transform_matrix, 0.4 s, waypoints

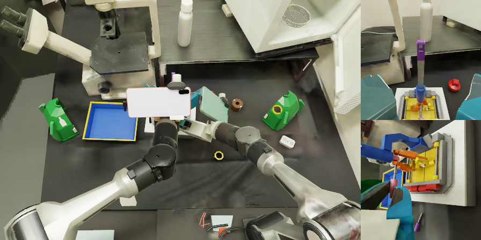R 369 -47 122, 61 53 -59, -11 -68 -73, 9. L 420 -50 237, 92 -19 -33, -20 -98 1, 9. Camera -2 10 846, 45 -10 -89, -12 -99 5
right matrix: 0.781 -0.114 0.614 0.369 -0.513 -0.678 0.527 -0.047 0.357 -0.726 -0.588 0.122; gripper: 0.009
left matrix: 0.328 -0.199 0.923 0.420 -0.061 -0.980 -0.189 -0.050 0.943 0.006 -0.334 0.237; gripper: 0.009

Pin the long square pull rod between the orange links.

right matrix: 0.776 -0.113 0.620 0.383 -0.517 -0.677 0.523 -0.049 0.361 -0.727 -0.585 0.123; gripper: 0.003
left matrix: 0.328 -0.200 0.923 0.420 -0.062 -0.980 -0.190 -0.051 0.943 0.005 -0.334 0.237; gripper: 0.002
